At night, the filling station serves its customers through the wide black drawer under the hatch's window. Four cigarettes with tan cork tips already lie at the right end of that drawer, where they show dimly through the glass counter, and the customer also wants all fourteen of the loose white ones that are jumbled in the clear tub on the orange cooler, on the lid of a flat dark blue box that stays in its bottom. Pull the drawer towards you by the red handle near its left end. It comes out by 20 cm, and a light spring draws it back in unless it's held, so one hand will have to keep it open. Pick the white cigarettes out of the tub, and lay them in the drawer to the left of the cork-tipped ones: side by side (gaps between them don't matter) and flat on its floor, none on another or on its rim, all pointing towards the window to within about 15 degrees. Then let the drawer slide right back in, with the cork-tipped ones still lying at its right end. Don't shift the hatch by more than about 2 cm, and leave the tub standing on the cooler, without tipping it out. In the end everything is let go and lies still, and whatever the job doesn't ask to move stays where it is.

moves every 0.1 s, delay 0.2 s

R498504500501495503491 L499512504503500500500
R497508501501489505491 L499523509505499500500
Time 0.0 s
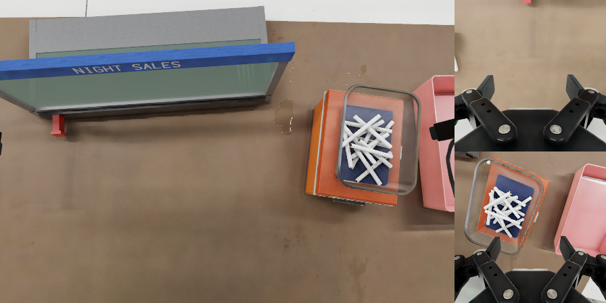C581 R598642276492600505597506522088e606584153 L405638265500600491600500501087e404585153

R495511501502485508479 L498537513508499500490
R495513503503484509488 L497545513510498500490
R496514503503484510488 L497546511510498500490
R496514503503484510487 L496545507511498501493
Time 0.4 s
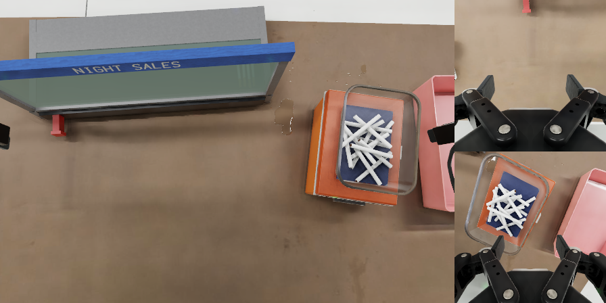C581 R596644275488599504594510533067e607584153 L405646271500600497600500501077e404585153

R496513503504484510488 L496542506512497501494
R495512503504484510489 L496541505512497501494
R495512503504484510487 L495541505512497501493
R495512502504484510488 L495541505512496501493
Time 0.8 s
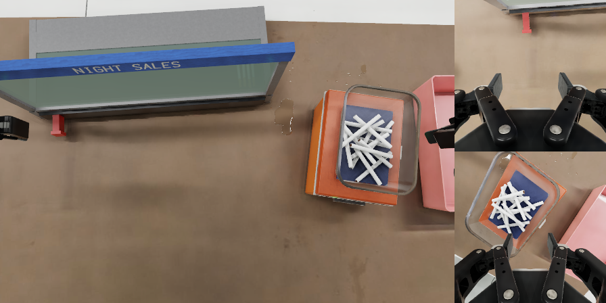C581 R595648276479598503586517548054e607585154 L405661277500600507600500501071e404585152

R495512503504484510488 L494542506512496501494
R495512503504484510487 L494542507512496501493
R495512504503484510488 L494542508512496501494
R495512503503484510489 L494542509511497501493
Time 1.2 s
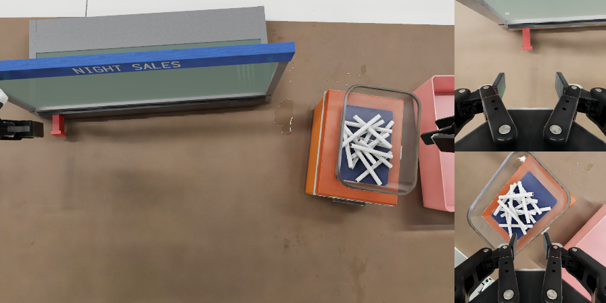C581 R594652276469595501574523564037e608585156 L404676281500598520600500503061e404585152

R495511502503485509490 L494542511511497501494
R496509501502487508491 L494540513510497501494
R496506501502489507491 L494536512509497502494
R496504500501491507500 L494530511508497502500
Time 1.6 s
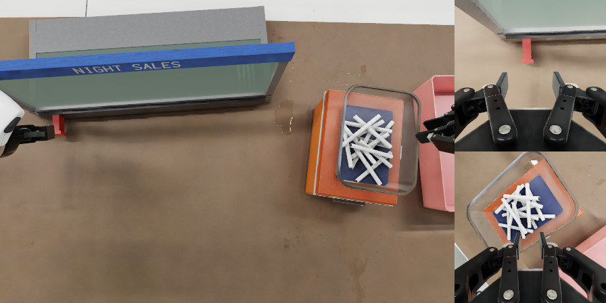C581 R593656277463593498562526574022e608586158 L404689285500595530600499505051e403586154

R497501501501494506500 L495520508506498502500
R498499501501496505500 L495515507505498502500
R499498501501498504500 L495511506505498502500
R499497501500498503500 L495509505504498502500
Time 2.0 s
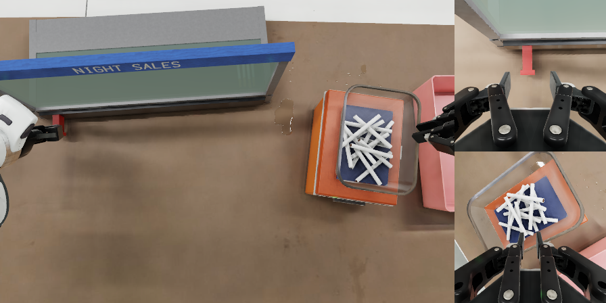C581 R592657277461592497557527577022e609586159 L403696287499594535600499506051e403587158

R499497501500499503500 L496509504504498501500
R499497501500499503500 L496509504504498501500
R500497502 L496509504504498501500
R500498502 L495509504504499502500
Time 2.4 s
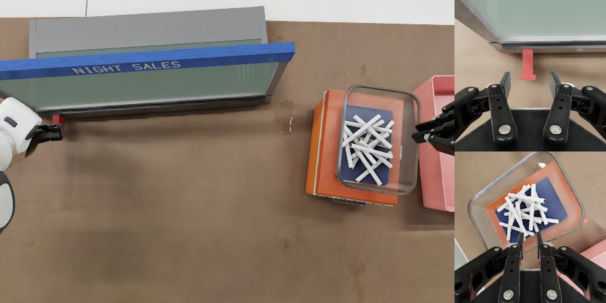C581 R592657277459591497556528578022e609586160 L403699289499593537600499507051e403587160

L496508503503499502500
L496505502
L497502501
L497500501
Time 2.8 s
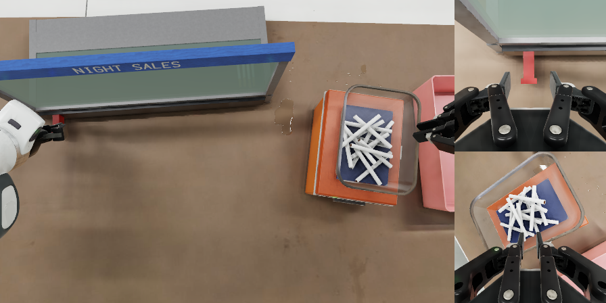C581 R592657277458591497556529578022e609586160 L403701289498592539600499507051e402588162

L497499501
L497499501
L498499500
hold
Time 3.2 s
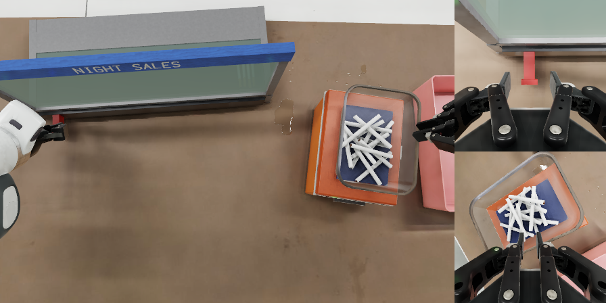C581 R592657277458591496556529578022e609587160 L402701290497592539600500507051e402588162

hold
hold
hold
hold
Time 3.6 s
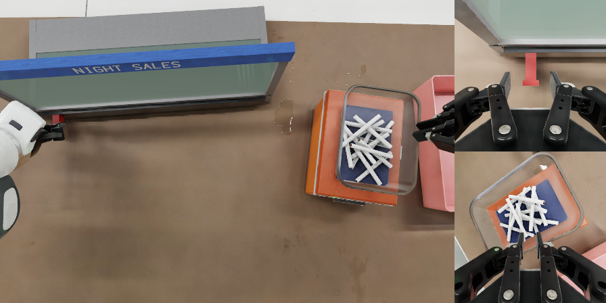C581 R592657277458591496556529578022e609587160 L402702290497592540600500508051e402588162

L500509504500500500492
L499518508500500500492
L500526512500500499490
L500531515
L500529516
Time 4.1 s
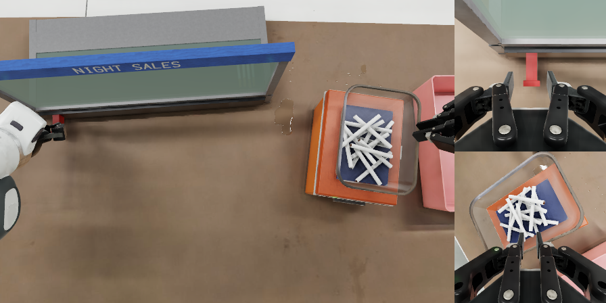C581 R592657277458591496556529578022e609587160 L402704290497591540600500508043e402589164

L500523516
L500514515
L501506513
L501502510
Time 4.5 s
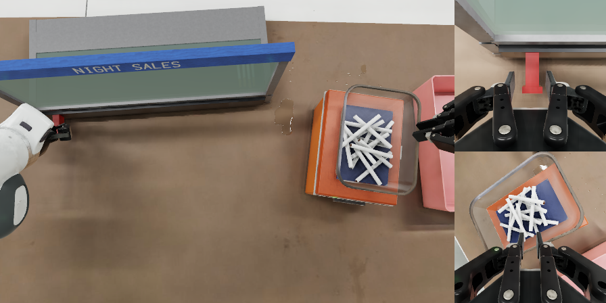C581 R592657277458591496556529578022e609587160 L401712292497592540600499508041e401591169

L501500509
L501500508
L501501508
L501501507500500500460
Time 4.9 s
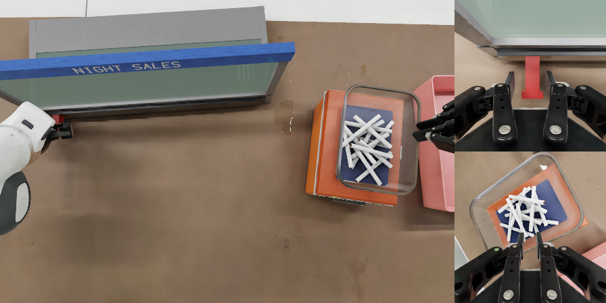C581 R592657277458591496555529578022e609587160 L401712293497591540600499508041e401592171

L501502505499500500460
L501502502499500500460
L501502500499500501476
L499501499499500500482
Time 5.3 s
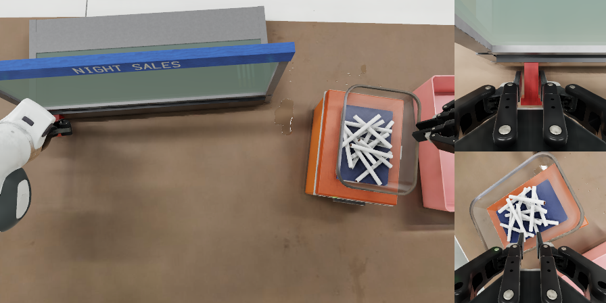C581 R592657277458591496555529578022e609587160 L402712295497591541600499507017e401592172

L499501499499500500482
L499501499499500500482
L499501499
L499501499
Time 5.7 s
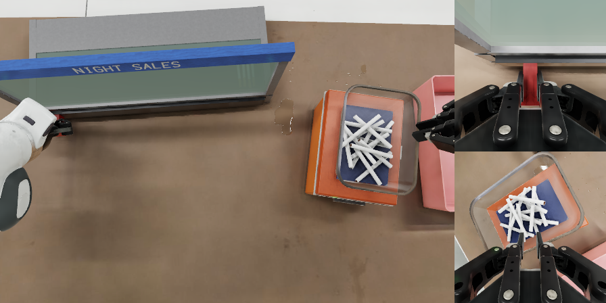C581 R592657277458591496555529578022e609587160 L402712295497591541600500508017e401593172

L499501499
L499501499
R498501501502493498500 L500501494
R496501502503487496500 L500501488
R494502504505479494500 L501501478
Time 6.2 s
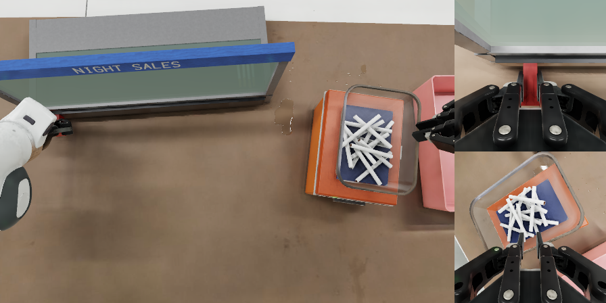C581 R591657277458591496555529579022e609587160 L402712295497592540600500508017e401593172

R495503506506475491500 L502501468499500500490
R496505509506473490500 L503501453
R497507511506472489500 L504501439497500500490
R498508513505473489500 L505501429497500500490
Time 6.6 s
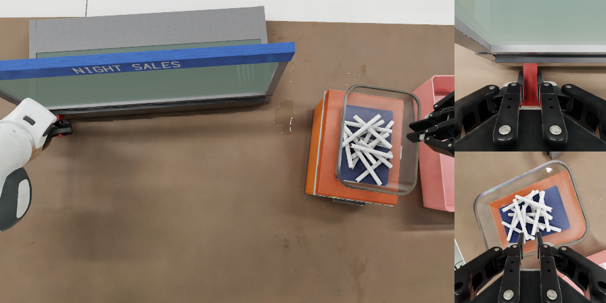C581 R588656277463593494539521590022e608587161 L402712293497592540600500508017e401592170

R499509514505473489500 L505501422496500500490
R502508512504480491500 L505501432497500500490
R502507512504480491500 L505501431497500499490
R503506512504478491500 L505501430497500499490
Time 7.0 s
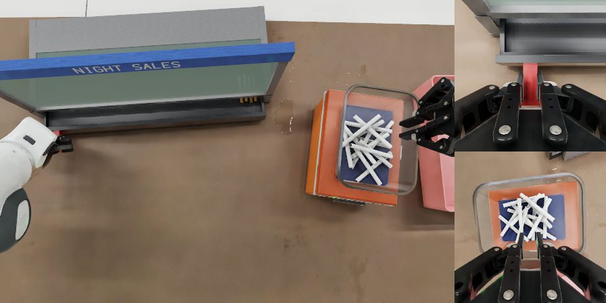C581 R584657278471595492517513598022e606588164 L403712281497592538600500507017e402588163

R504505511504481492500 L504500439
R501506512504480491500 L505500435
R501506512504479491500 L505500435497500499490
R502506512504482492500 L504500442
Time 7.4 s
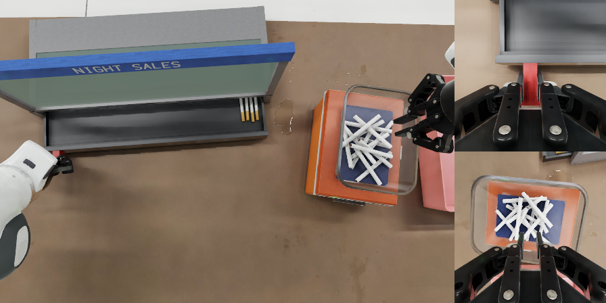C581 R583657279479597492497508600022e605588165 L404712268497593536600500508017e403585153

R501506513504481491500 L504500443
R502506514505481491500 L504500446
R502506514505482492500 L504500451
R501507515505481491500 L503499454
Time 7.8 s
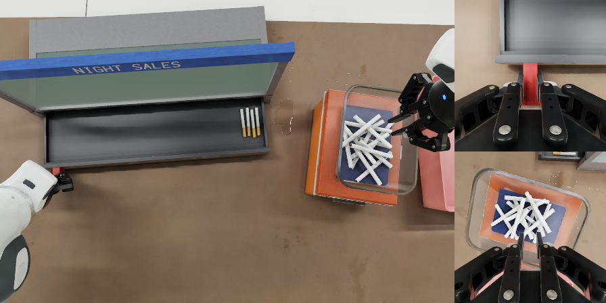C581 R581658280485598492482505598022e604589166 L404713260497594535600500508017e404584147

R502507515505480491500 L503499458499500499490
R502506515505481492500 L503499461
R500506516505480492500 L502499467
R500506516506479491500 L502499472
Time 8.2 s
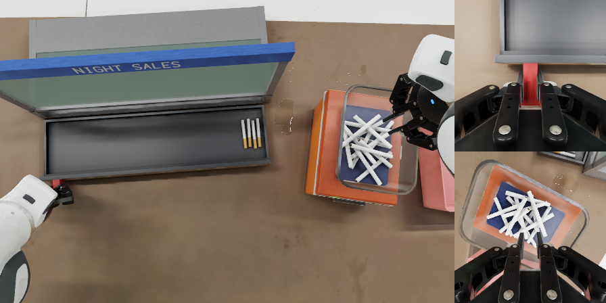C581 R580658281491599494465502594022e603589166 L405713254497594535600500508017e405583142

R501506515505481491500 L502499476
R500506515506481491500 L502499478
R500507515506480491500 L502499479
R502507513505484492500 L502499479
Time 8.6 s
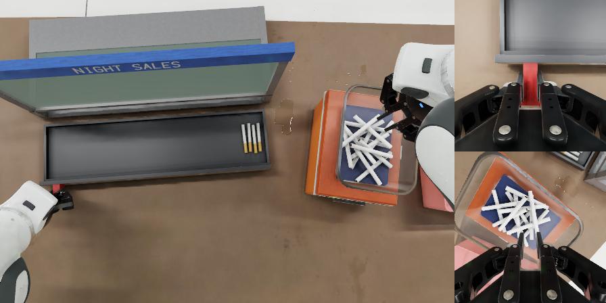C581 R577658283497600498447500585022e602589166 L405713252497594534600500508017e405583139

R504507510503489494500 L501499480
R506507508502494495500 L501499483
R508506508502496496500 L501499488
R508506508502497496500 L500499495
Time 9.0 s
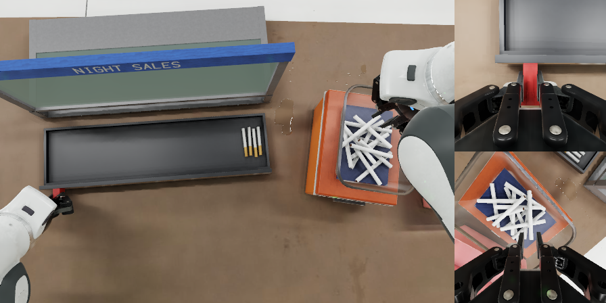C581 R576659284500600501440499580022e601589166 L405713247498594534600499508017e405583136

R508506508501497496500
R506506506501498497500 L500498504
R504505505 L499498506
R502502503 L499498506
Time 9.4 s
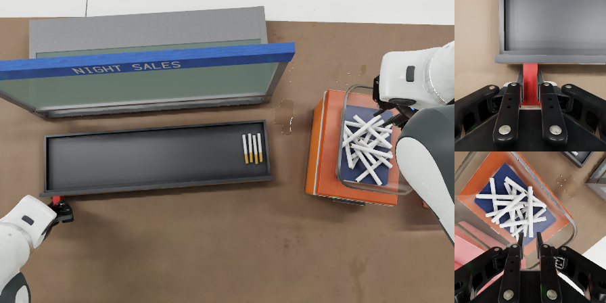C581 R578660285503600502438500578022e601589167 L405713245498594534600499508017e405583133

L499498506
L499498506
R500498499 L499498506
R500498500 L499499506
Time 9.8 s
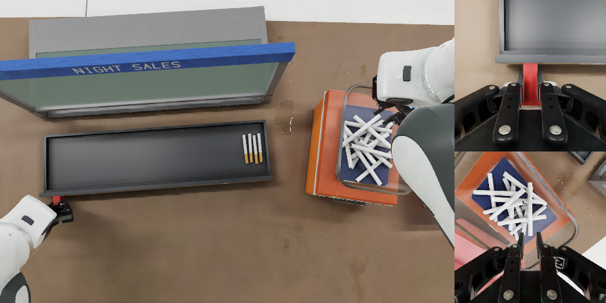C581 R578661286503600502437501578022e601590167 L405713245498594534600499508017e405583133

R500498500 L499499506
R500498500 L499499506
R501498500 L500499505
R501498500 L500499504
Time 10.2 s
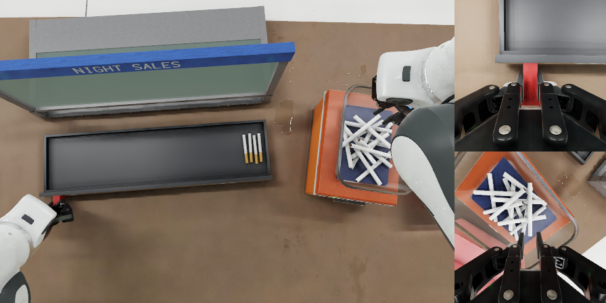C581 R578661286503600502437501578022e601590167 L405713246498594534600500508017e405583134

R501498500 L500499503
L500499502
hold
hold
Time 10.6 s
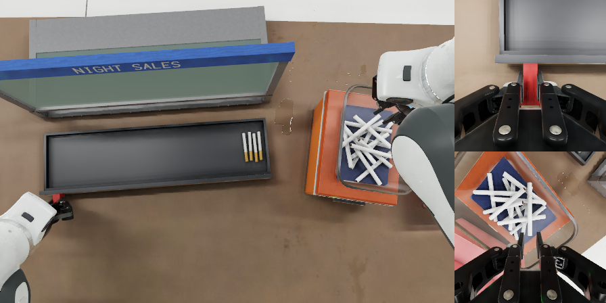C581 R578660287503600502437500578022e601590167 L405713247498594534600499508017e405583135

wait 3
R500509498
R500517498
R500523498
R500520499
R500520499
R500518500
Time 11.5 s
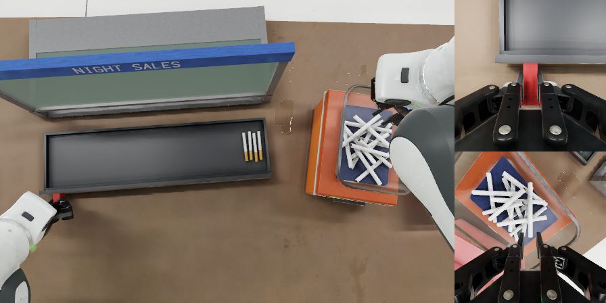C581 R578664286503600502437501578022e601590167 L405713247498594534600500508017e405583135

R500517501
R500515501
R500514501
R500514501
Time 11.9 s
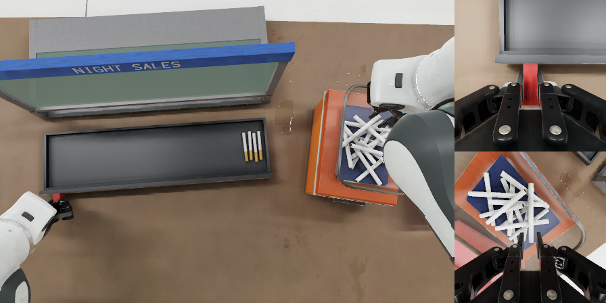C581 R578667286503600502437501578022e601590167 L405713247498594534600500508017e405583135

R500515501
R500514501
R500512502
R500510502
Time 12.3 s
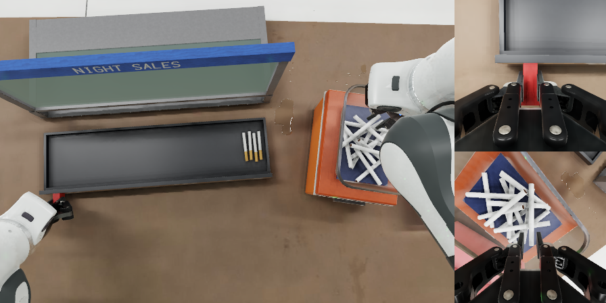C581 R578669286503600502437501578022e601590167 L405713247498594534600499508017e405583135

R500508502
R500508502
R500507502
R500508502
R500507502
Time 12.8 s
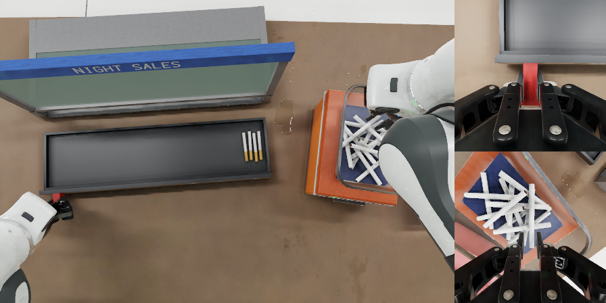C581 R578670286503600502437501578022e601590167 L405713247498594534600499508017e405583135

R500505502
R500503501500500500478
R500500501500500500478
R500499500500500500478
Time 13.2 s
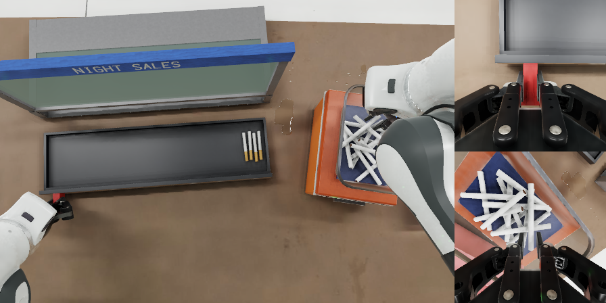C581 R578672286503600502437500578022e601590168 L405713247498594534600499508017e405583135

R500499500500500500493
R500499500500500500493
R500499500500500500493
hold
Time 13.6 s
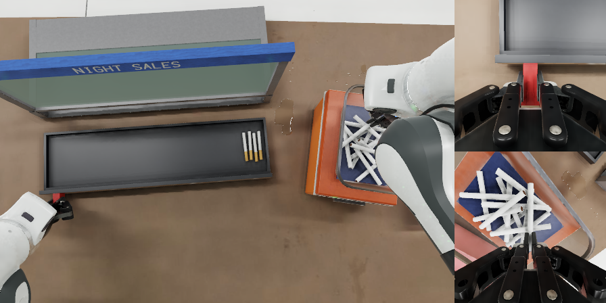C581 R578672286503600502437500578007e601590168 L405713247498594534600499508017e405583135

hold
hold
hold
hold
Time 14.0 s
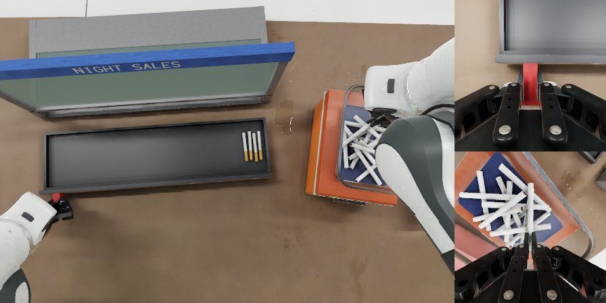C581 R578672286503600502437500578007e601590168 L405713247498594534600500508017e405583135

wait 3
R499487500
R499475500
R498454499500504501493
R497439497499509501493
R490445494499516503493
R482457493499522505493
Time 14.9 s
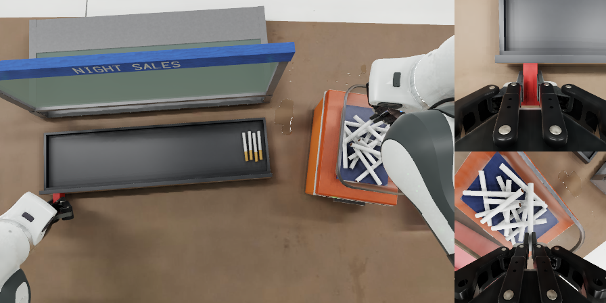C581 R578661287503600503441499581007e601590168 L405713247498594534600500508017e405583135

R475479492499525506493
R469495491498527508493
R459506489498527509493
R452511488498527509493
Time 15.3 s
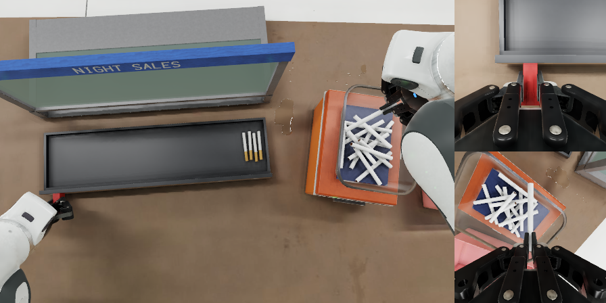C581 R575653287502600504460497591007e601590167 L405713247498594534600500508017e405583135

R460511490498519508493
R458514490498517507493
R456516490498517508493
R451517491499518508493
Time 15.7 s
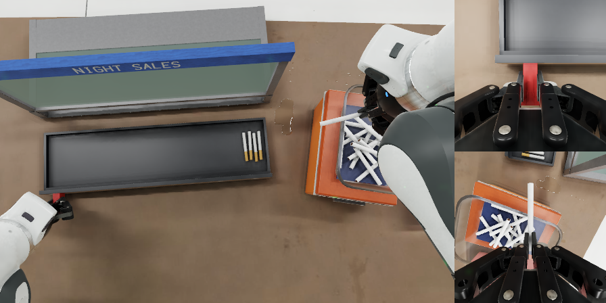C581 R563655285498600504483496599007e599590167 L405713247498594534600500508017e405583135

R447519490499517508493
R445519490499516507493
R445519490498516507493
R457516492498512506493
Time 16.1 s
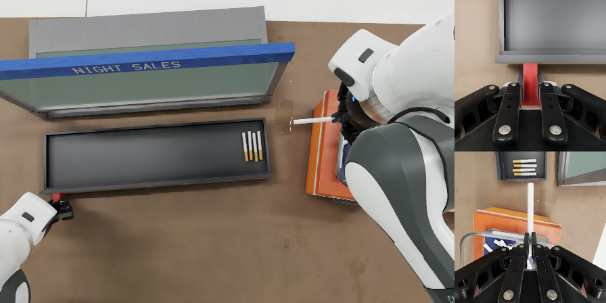C581 R552658283495600506498494600007e597590167 L405713247498594534600500508017e405583135

R458516492498511506493
R456517493498511506493
R451518492498513506493
R458516492498510506493
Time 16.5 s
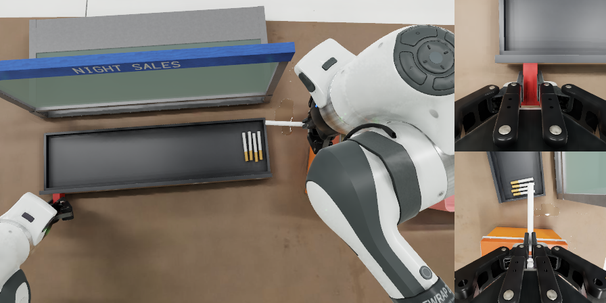C581 R538663281493600507512494599007e594591168 L405713247498594534600500508017e405583135

R457516492498511506493
R456516493498512506493
R451517492498515506493
R461514493498511505493
